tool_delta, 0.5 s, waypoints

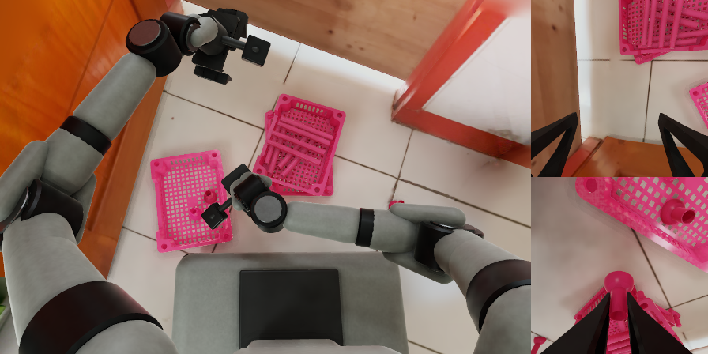R -27 827 211, 4 99 11, -64 -6 77, 17. L -56 632 458, 34 91 26, -33 37 -87, 89. Camera 942, 1 95 30, 100 -1 0

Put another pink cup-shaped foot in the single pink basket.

R579537518497501501483 L500500500500500500501
